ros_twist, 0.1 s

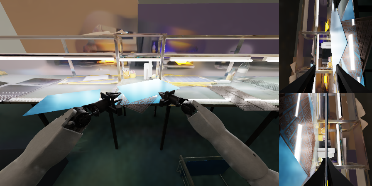R 723 -85 92, 78 63 1, -1 0 100, 3. L 586 173 137, 81 -59 -2, -1 1 -100, 40. Base. Camera 147 60 382, 89 0 -45, 1 -100 0

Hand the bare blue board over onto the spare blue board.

right_twist: {linear: {x: 0.000, y: 0.000, z: 0.000}, angular: {x: 0.00, y: 0.00, z: 0.00}}
right_gripper: {position: 0.000}
left_twist: {linear: {x: 0.078, y: -0.051, z: -0.138}, angular: {x: 0.00, y: 0.05, z: 0.04}}
left_gripper: {position: 0.041}
cmd_vel: {linear: {x: 0.000, y: 0.000}, angular: {z: 0.00}}
